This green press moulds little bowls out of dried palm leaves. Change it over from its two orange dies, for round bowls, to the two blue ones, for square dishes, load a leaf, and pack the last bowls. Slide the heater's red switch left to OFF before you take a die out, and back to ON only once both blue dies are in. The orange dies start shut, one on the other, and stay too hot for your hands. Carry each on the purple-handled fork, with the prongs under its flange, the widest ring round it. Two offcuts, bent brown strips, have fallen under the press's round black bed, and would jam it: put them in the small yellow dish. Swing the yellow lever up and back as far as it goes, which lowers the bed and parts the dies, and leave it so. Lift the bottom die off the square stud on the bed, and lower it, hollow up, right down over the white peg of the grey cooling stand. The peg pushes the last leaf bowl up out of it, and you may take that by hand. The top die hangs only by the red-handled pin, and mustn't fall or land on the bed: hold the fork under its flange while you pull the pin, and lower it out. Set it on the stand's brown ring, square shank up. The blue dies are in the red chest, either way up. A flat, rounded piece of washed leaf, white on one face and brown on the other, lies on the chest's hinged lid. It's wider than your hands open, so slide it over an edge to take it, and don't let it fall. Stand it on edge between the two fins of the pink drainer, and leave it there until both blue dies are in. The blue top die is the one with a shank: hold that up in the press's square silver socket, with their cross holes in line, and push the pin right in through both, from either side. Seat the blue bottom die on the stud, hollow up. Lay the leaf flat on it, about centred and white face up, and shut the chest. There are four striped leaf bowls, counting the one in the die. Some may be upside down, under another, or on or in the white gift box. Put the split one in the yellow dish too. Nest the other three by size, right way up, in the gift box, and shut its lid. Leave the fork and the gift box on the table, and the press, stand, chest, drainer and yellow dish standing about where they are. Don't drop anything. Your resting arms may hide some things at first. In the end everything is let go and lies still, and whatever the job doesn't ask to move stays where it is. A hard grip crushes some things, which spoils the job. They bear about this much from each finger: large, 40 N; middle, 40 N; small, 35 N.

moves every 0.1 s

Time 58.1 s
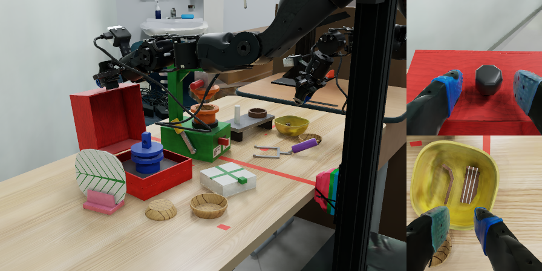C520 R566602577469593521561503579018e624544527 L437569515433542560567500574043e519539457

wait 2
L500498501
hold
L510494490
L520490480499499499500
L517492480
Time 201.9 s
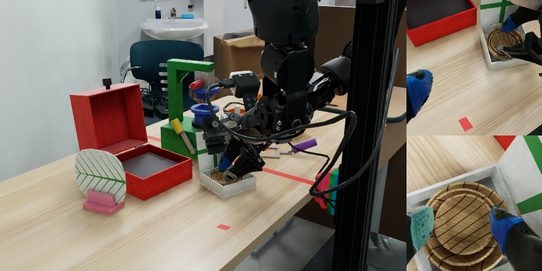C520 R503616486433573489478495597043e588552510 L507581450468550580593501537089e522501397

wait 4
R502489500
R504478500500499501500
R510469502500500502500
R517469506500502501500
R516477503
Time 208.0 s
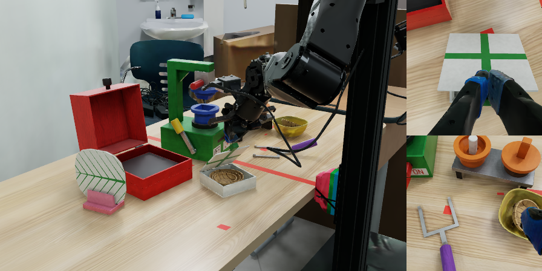C520 R557577546424554537546502589094e647525519 L509596484468582547584501555000e534539408

L511505483e512494486
L508495485
L506489488
L508489488
L507480491500500499540
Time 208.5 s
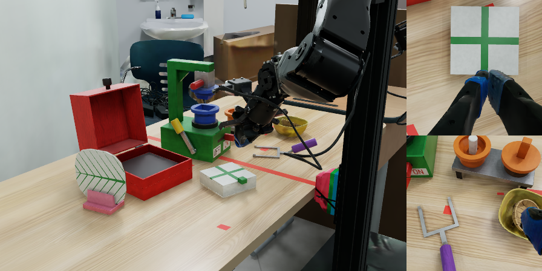C520 R557577546424554537546502589094e647525519 L514593476468583546583501555006e537534401

L504469494500500500540
L502463497501500501540
L504464497501501500540e501486490
L503478499501501500540e504494494
L501492501501500500536
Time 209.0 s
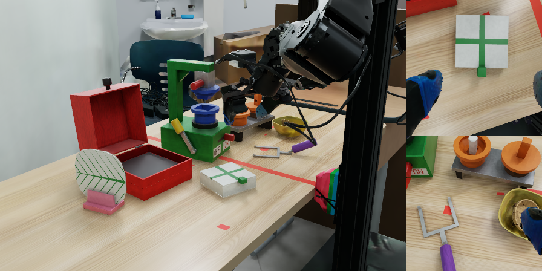C520 R557577546424554537546502589094e647525519 L515580474468582547583501555080e536528397

L500499500500500500520
L499499500500500500508
hold
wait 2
L486503495502496503494
L472506490504492505494
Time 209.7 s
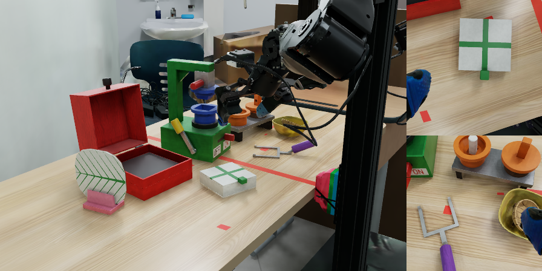C520 R557577546424554537546502589094e647525519 L512580474465580548581501558091e537528397

L465510485504491505487
L476508489503494504487
L476508488503493504487e511504498
L472509488504491504487e513508500
L465511485505488505487
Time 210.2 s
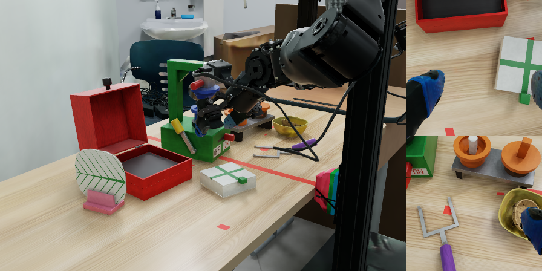C520 R557577546424554537546502589094e647525519 L497583468451573548573504569068e540528395

L477508490503493503490
L477507490503493503495
L471507490505491505500
L464508486505489506500
L475506491504493504500
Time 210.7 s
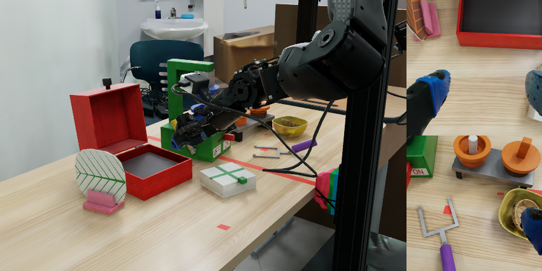C520 R557577546424554537546502589094e647525519 L484587462439566545562504578061e542532397

L475506491504493504500
L470507489505491505500
L466508486505490506500
L475506490504493504500
L480505492504494503500
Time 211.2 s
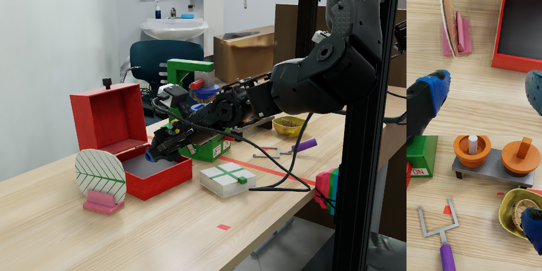C520 R557577546424554537546502589094e647525519 L471591457429557541552504585061e543537401

L481504494504494503500
L482504494503494503500
L485503495503495502500
L488503497502497502500
L491503497502497501500
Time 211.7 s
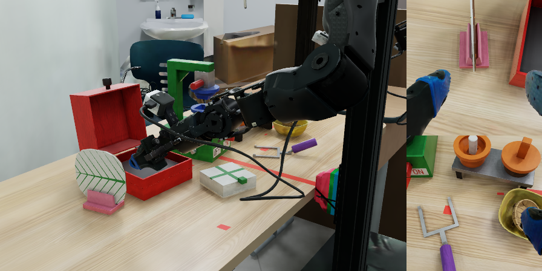C520 R557577546424554537546502589094e647525519 L464592454424553537545502589061e542540405

L492502498502497501500
L493502498502498501500
L493501499502498502500
L493502498502498501500
L495501500
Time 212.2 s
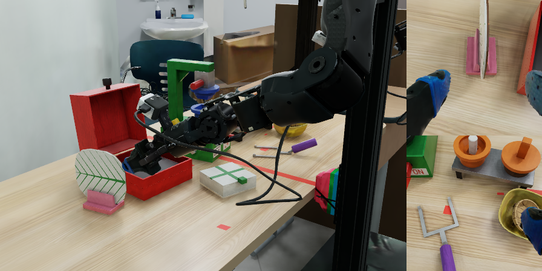C520 R557577546424554537546502589094e647525519 L461593452422551536542501591061e541541407

L497500500
hold
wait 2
L494504504
L488508507
L485510509
